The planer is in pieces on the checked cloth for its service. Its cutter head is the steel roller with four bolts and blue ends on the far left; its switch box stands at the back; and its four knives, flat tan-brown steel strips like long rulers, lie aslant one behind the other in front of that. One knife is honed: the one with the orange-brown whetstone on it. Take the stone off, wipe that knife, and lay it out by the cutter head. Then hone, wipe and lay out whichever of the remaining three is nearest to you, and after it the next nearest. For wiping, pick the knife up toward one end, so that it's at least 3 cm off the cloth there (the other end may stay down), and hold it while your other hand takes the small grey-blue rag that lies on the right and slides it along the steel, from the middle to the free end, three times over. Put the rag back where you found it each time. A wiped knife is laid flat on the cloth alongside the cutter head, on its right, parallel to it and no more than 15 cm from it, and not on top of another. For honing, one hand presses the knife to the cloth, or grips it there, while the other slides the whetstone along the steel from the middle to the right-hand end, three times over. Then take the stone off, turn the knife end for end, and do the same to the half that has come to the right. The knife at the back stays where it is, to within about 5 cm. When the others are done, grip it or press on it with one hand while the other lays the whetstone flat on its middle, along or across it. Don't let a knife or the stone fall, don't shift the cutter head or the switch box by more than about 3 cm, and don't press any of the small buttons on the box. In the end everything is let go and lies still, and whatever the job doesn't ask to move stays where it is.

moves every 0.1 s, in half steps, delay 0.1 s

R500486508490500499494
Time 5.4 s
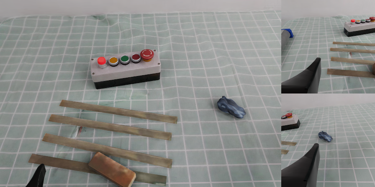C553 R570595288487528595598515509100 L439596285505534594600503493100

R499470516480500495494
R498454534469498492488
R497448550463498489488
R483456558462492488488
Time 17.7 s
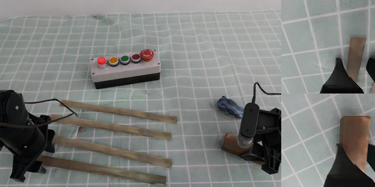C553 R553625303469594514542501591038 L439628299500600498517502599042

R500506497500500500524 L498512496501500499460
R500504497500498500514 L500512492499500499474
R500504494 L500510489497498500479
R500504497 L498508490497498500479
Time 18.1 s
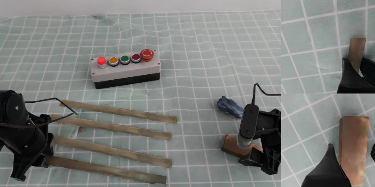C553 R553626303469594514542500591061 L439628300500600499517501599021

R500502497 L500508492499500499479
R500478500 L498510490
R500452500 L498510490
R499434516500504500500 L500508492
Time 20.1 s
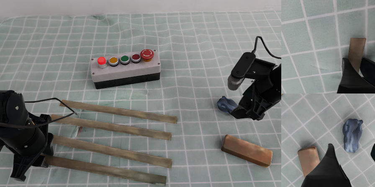C553 R553614326473594521562500579061 L439628300500600499517501599021

R503492508 L498508490
R503494503 L498510490
R504494501 L498510490
R504494501 L498508490
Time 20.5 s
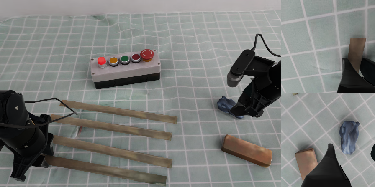C553 R553614327474594521563500578061 L439628300500600499517501599021

R503494500 L498508490
R501496501 L498510490
L498510490
L498508490
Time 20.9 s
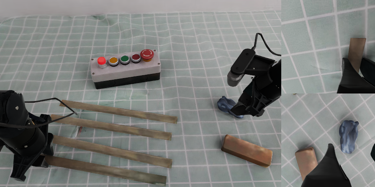C553 R554613328474594521562500578061 L439628300500600499517501599021

L498508490
L498510490
L498510490
L498510490
L498510490
R495512514499502501500 L500494494
R491524527500504500500 L500478497
R488540527 L501460499500498508490
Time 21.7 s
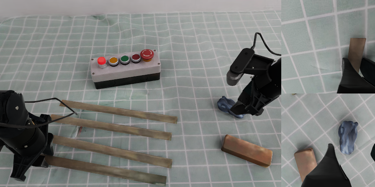C553 R553614328474595520562501578061 L439628300500600499517501598021

R489548520 L504442501502498518490
R490550519 L504434507508498524490
R492550514 L503434506509498525490
R493536507 L502454504507498518490
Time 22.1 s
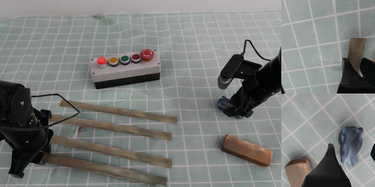C553 R552622331475595519563501578061 L440621299490599498518503598021

R496518504 L500472503506498508490
R499506501 L497484503504496504490
L499486504
R499504501501502501494 L499488504
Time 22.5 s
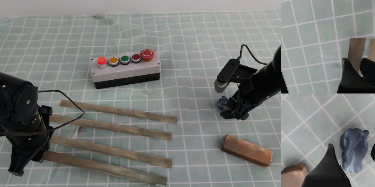C553 R551625332475595519563501578061 L440618299484599499517503598021

R499504501501502501494 L497488506
R500502500501500501488 L500490506
R499502499501500501488 L502492504
R500500500500500500488 L501496501
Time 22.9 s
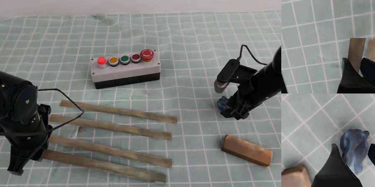C553 R551625332475595520563500577048 L440617300483599501516502599021

R500500500500500500488
R500498500500500500488
R501498501500500500488
R501498501500500500488
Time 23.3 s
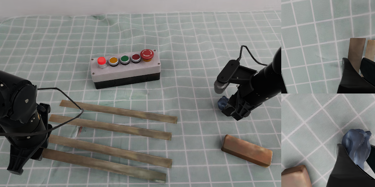C553 R551626332475595520563501577034 L440617300483599501516502599021

R500498500500500500488
R501498501500500500488
R500500500500500500488
R500498500500500500494
